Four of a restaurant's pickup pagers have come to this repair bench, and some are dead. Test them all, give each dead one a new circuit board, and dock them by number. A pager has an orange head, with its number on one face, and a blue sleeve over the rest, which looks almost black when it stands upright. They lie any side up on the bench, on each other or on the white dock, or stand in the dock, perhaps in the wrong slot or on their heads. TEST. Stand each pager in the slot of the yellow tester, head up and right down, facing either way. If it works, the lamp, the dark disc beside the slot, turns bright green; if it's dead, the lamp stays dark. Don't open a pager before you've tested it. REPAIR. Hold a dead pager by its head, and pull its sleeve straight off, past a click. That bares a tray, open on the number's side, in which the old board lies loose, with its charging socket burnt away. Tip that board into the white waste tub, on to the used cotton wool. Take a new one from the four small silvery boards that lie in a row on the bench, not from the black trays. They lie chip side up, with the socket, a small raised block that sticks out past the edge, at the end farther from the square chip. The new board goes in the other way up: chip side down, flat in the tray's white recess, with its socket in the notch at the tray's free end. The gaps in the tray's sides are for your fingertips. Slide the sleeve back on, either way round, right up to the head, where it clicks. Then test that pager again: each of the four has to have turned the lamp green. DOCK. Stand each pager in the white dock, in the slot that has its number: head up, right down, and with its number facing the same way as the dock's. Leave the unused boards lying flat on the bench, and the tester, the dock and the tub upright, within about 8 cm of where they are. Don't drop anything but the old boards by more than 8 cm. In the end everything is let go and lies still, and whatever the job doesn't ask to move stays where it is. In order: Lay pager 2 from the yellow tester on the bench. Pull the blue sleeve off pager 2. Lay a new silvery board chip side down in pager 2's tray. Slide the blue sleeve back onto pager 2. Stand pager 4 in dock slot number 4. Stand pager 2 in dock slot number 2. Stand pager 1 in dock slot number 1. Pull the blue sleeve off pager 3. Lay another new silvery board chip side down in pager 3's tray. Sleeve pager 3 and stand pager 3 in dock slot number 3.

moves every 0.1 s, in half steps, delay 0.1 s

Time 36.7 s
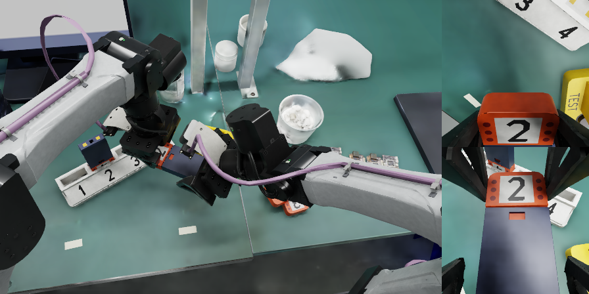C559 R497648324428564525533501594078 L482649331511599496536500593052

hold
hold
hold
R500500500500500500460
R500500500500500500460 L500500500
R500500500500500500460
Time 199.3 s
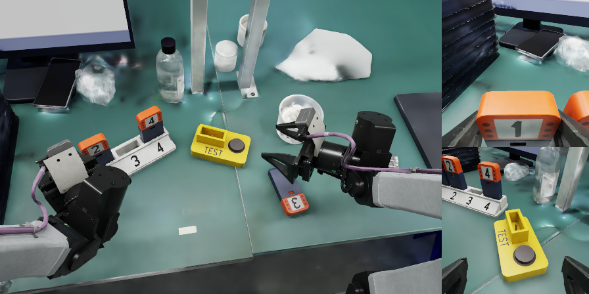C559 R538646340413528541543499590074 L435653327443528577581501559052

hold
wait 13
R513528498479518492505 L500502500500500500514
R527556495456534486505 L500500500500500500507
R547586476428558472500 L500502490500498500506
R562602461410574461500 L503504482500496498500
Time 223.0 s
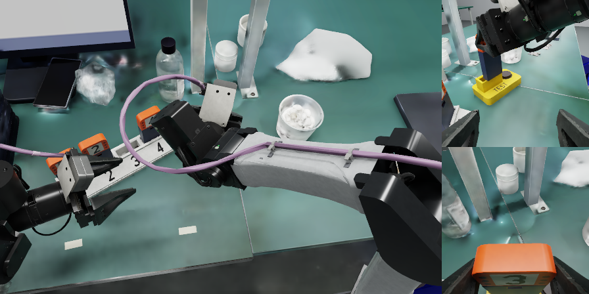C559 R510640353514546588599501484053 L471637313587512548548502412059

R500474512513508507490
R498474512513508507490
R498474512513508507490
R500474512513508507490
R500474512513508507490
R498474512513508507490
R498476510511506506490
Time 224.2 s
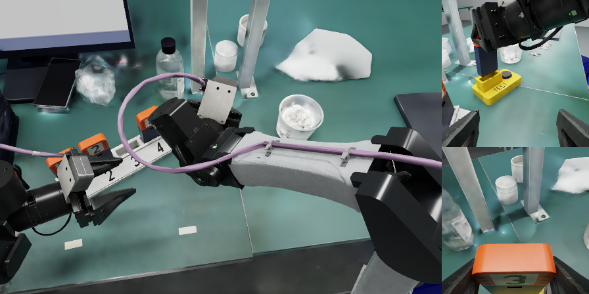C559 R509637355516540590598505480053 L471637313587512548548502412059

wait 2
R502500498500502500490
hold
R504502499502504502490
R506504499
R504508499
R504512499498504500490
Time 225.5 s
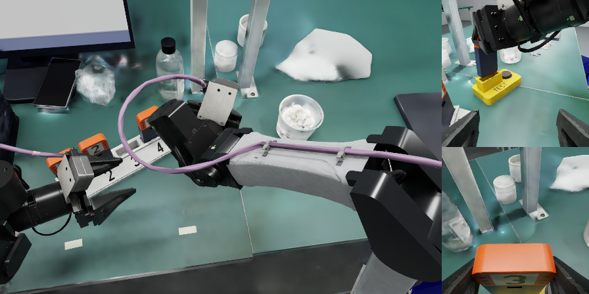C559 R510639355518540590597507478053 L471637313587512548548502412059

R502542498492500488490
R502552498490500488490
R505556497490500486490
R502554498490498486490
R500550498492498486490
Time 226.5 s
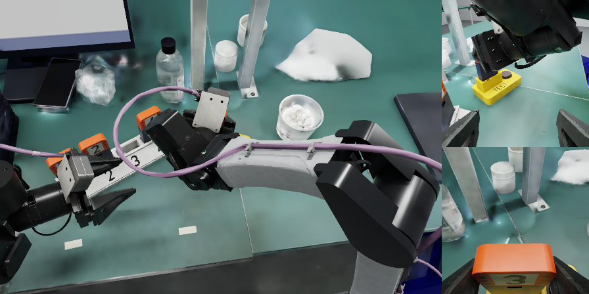C559 R509647356519542589598500479053 L471637313587512548548502412059

R503510496
R503512496
R503512496
R503512496
R503510496
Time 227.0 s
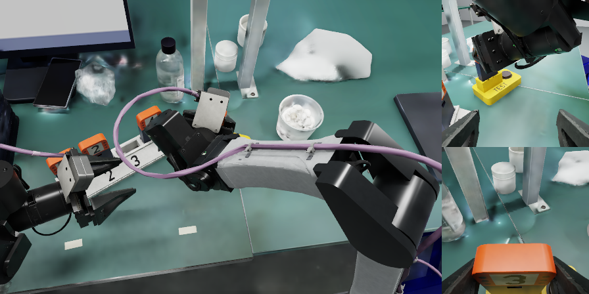C559 R509647356519541589598500479053 L471637313587512548548502412059

R502508498
R502506498
R500504498
R502504498
R502504498
R500504498
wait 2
L500500500500500500519
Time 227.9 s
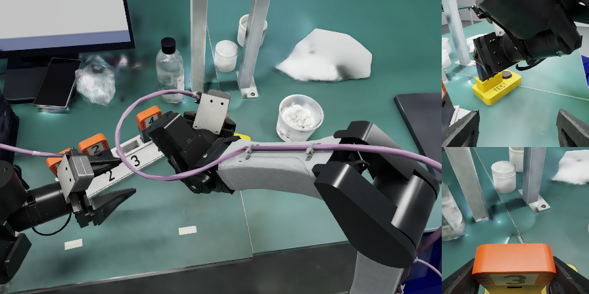C559 R509648355519541589598500479053 L471637313587512548548502412059

R500500502 L500500500500500500519
R497490504500500502490 L500500500500500500510
R497480506501502504490
R497462506504502509490
R497444507508502514490
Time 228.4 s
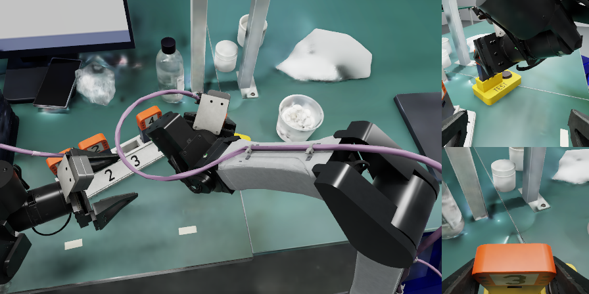C559 R509648355519542589598499480053 L471637313587512548548502412077

R497426507511502516490
R497410506514502521490
R497404506514502523490
R497406506514502523490
R497422504510500522490
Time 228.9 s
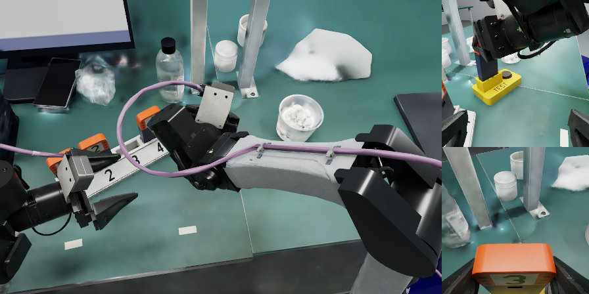C559 R509640355517540590598504480053 L471637313587512548548502412077

R498438500506498523490
R509480475479492527490
R519516451454484530490
R544542417424488539490
R567560394400496544490
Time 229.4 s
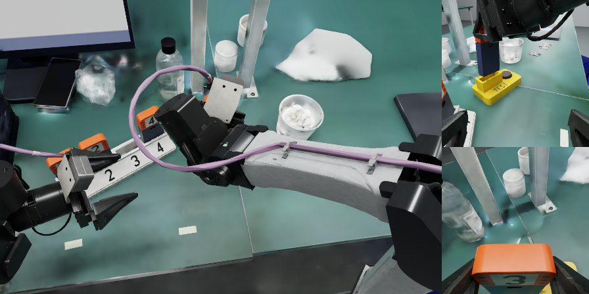C559 R510636350504554584597516485053 L471637313587512548548502412077

R572562387391514551490
R566560384386528554490
R552552394387542558490 L516522503491500506500
R540536408393554563490 L529544506481498513500
R531528422400566565490 L562576504466502530500
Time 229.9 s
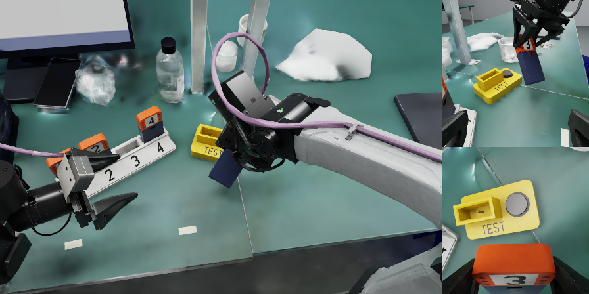C559 R524646335493591541587526458053 L471639313586514548549501413077

R523528433404572565490 L589598504455508543500
R519536444411574563490 L607600506456512553500
R519546453413576561490 L608606502456512561500
R531564455428566548490 L605600495463514566500
R540572459445554534490 L601592493469516569500
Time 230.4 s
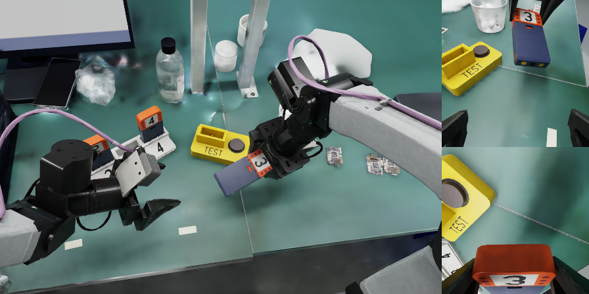C559 R534653329468595502547517413053 L492649314584542535541495409077

R533554464464534520490 L600576496478518561500
R524538468478518508490 L602566499484520554500
R508516479487508506490 L593546503492518533500
R499506484489504506490 L589526504497516516500
R498500489491504506490 L553520500497510507500
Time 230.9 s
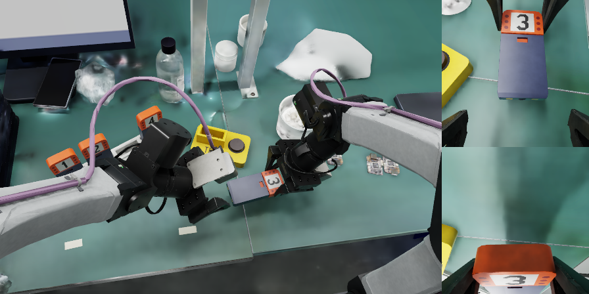C559 R541663324462592493530505405053 L516656317572566522530499404077

R498500489491504506490 L529518497497506506500
R498500487491504506490 L513516494495504503500
R496500487491504506490 L509516494495504503500
R496500487491504504490 L509516494497504504500
R498502487491502502490 L509516494497504504500
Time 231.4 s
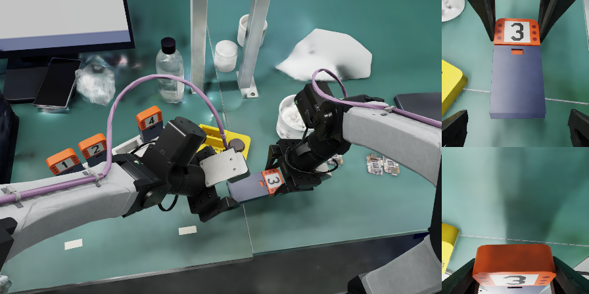C559 R541663324460592493529505404053 L519657317572566520528499404077

R500502488492502500490 L509514494
R502502490494502501490 L509508496
R501502494 L507502497
hold
hold
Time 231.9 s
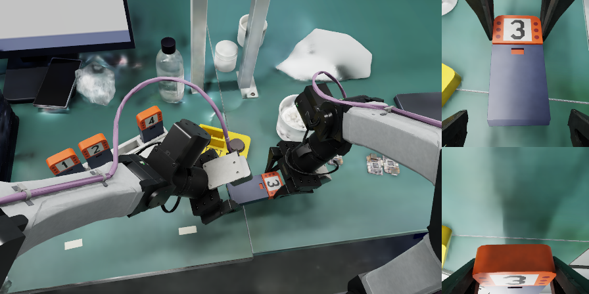C559 R541663323459591490528502404053 L520659316571568518526498404077

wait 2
L506500501499500496500
L511500504499498494500
L519504508501498492500
L528504511504498489500
L532506514507498487500
L532508516508496487500
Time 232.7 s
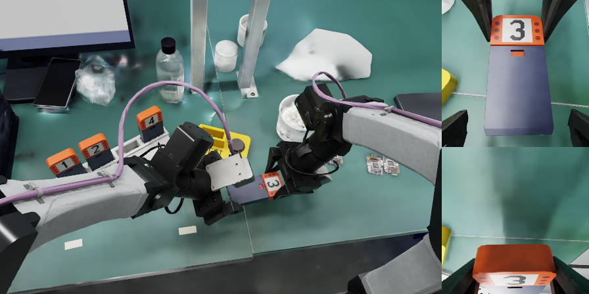C559 R541663322459591490527502404053 L522661317572567518526498403077

L526506513508496489500
L521506510505498493500
L511504506
L506504503500498498500
L503498505
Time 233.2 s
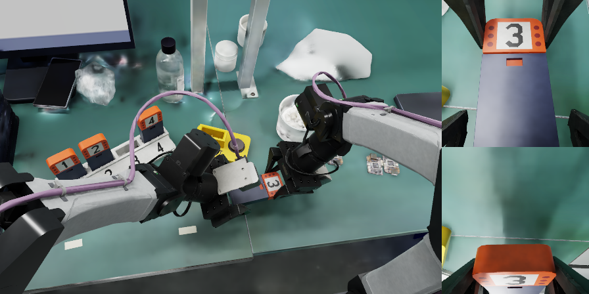C559 R541663322459591490527502404053 L526664317574565519525500403077

L503496505
L503496505
L503496505
L501496504
L501496504
L501496504
L501498504
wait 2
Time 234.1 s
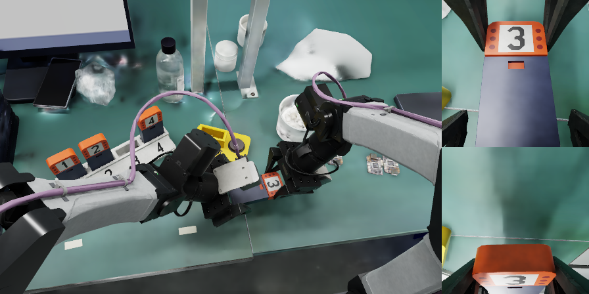C559 R541663322459591490527502404053 L526664317574564520526500403077

hold
hold
L498502500500500500460
R500500500 L500500500500500500460
L498500500500500500460
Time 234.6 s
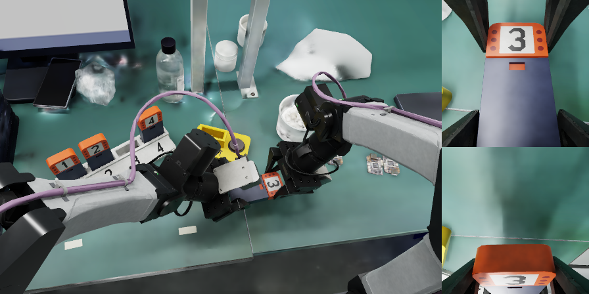C559 R541663322459591490527502404053 L527664318574564520526500403056

L498500500500500500460
R504500501500500498490 L498500502500500500460
R508502501501500496490 L496498501500500500460
R520506504502498488490 L490498500500502498490
R531510506506498481490 L482498499
R543514510507500473490 L473498493
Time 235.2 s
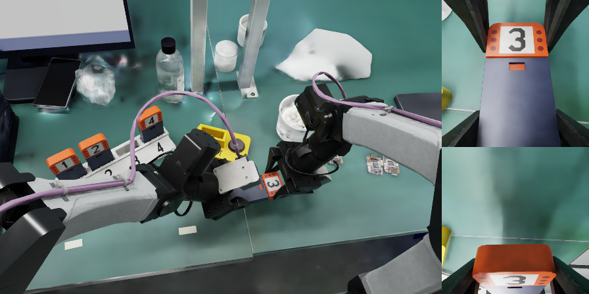C559 R541663322459591490527502404053 L527664318575564520526500403052

R556516515509500465490 L464498487
R568520519512500459490 L452500483
R577522523513500454490 L443496481
R560514515508498469490 L444490483
R545506508503494484490 L448482484
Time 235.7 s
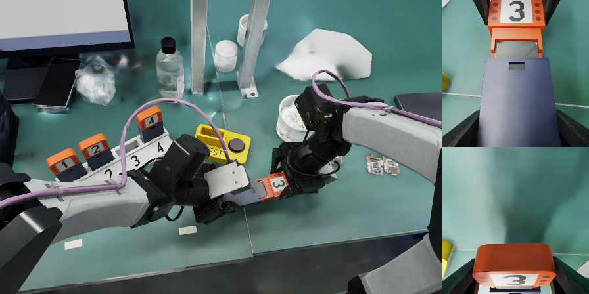C559 R545665323467594492528502404053 L522667316575563520526500403052

R530492504499492506490 L450478485
R514482499494492523490 L448478486
R508480500493494525490 L459478488
R502480502494496523490 L470478486502504498490
R502486509497498514490 L482478486
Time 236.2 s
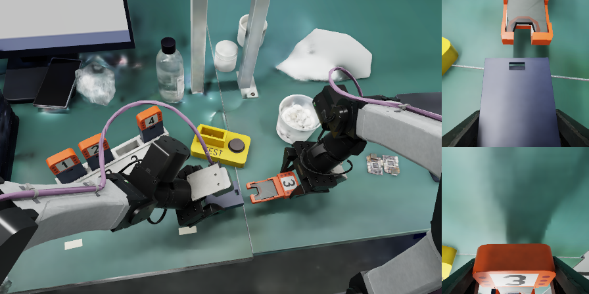C559 R550664324461592490527501404053 L513667315573565521528499404052

R504490511499500504490 L486478487502504498490
R500492508 L489478492
R499492506 L489478492
R499492506 L491478492
R499492506 L491478492
R499492506 L491478492
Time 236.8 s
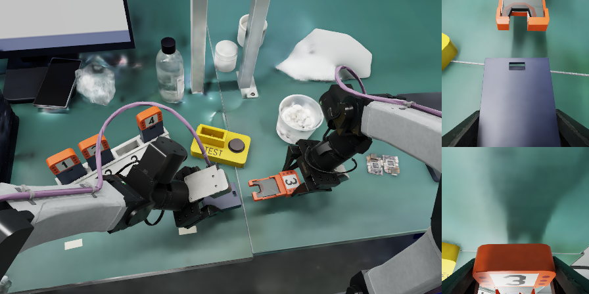C559 R551663324459591490527501404053 L513667314573565521527500404052

R499494504 L493480495
L497488495
L499498496
L499504494
L499504496
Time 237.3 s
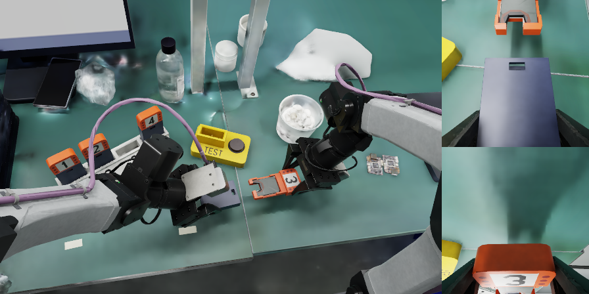C559 R551663325459591490527501404053 L512664314574564521526501403052

hold
hold
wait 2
R506482501507484497490 L476510498486476510490
R513464498513470494490 L452520495472452521490
R522424524539440487490 L412520492461410535490
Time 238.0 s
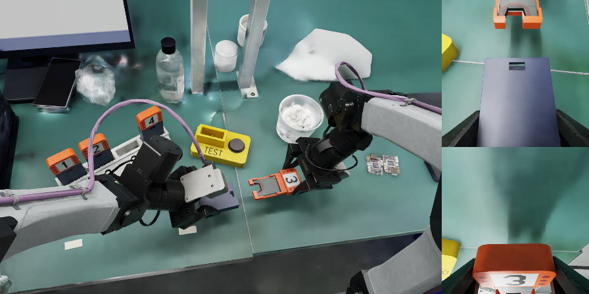C559 R551662325460591489530502405053 L510665313573566521529498404052

R528392546565418480490 L384516490455378544490
R530360581586406473490 L374504487466362540490
R530348601598402467490 L372496486479356535490
R527356617600404458490 L374498487500356524490
R525366625601406448490 L374496491515356517490
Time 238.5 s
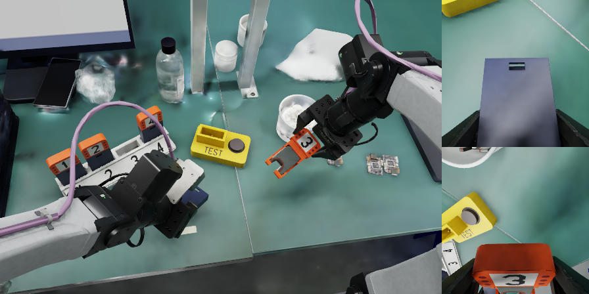C559 R556637341471594518574534442053 L493662309533583545586493450052

R525374637605412438490 L379496492536362505490
R524370653613416432490 L385490497554366496490
R522376655615426428490 L400502491559392491490
R520380654616436426490 L416512490561414487490
R511402634606458443490 L437532488542450496490
